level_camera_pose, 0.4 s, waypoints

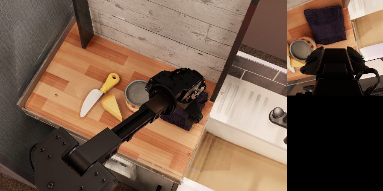R 72 770 285, 0 100 6, 74 4 -68, 50. Camera 866, 0 93 38, 100 0 0
R518692321500600506574504432050

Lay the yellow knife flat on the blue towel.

R492697344504599487579489440044
